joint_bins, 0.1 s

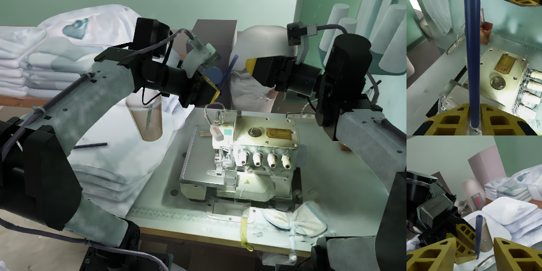R joints 6 65 48 23 -58 29, 304 -49 391, 44 90 7, 84 -38 -40, 33. L joints -14 73 71 -39 40 29, 304 39 317, 41 -76 -51, -88 -47 0, 8. Camera -252 -19 699, 72 12 -68, 11 -99 -5

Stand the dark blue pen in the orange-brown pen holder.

132 132 128 135 133 132 91 128 128 128 128 129 128 1
